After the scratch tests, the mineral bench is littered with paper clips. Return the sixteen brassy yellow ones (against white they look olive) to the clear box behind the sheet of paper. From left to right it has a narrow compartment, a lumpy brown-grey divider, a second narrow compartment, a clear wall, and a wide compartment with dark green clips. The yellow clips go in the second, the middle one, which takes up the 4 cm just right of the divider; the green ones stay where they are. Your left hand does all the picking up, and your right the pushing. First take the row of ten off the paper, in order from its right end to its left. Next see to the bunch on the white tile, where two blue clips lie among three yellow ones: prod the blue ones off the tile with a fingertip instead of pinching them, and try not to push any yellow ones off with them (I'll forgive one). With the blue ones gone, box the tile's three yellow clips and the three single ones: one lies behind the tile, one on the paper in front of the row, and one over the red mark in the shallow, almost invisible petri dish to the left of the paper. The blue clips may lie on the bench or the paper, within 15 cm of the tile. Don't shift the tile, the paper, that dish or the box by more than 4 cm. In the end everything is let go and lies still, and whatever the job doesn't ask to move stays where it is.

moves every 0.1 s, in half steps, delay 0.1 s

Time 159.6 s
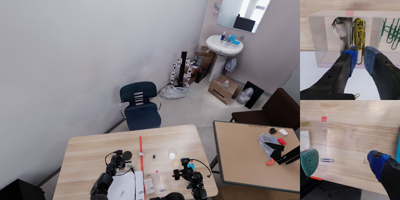C548 R540774331469585544595522524059e562733257 L436807354501599515600499504007e421741295

L500516500
L500512498
L500508498500500500505
L500508498500500500505
L500506498
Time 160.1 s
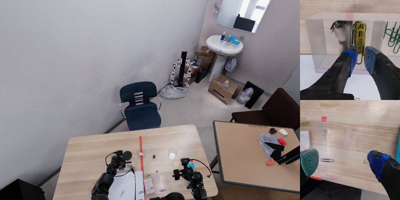C548 R540774331469585544595522524059e562733257 L436810354501599515600499504010e422742295

L500504498
hold
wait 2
L502474498500500500508
L504444499500500500508
L523454497502516500500
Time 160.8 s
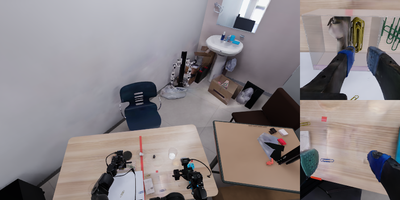C548 R540774331469585544595522524059e562733257 L437808353501599513600498504017e422742295

L539476495502532500500
L550494487500540500500
L555498485500540500500
L555500485500540500500
L555500485500540500500
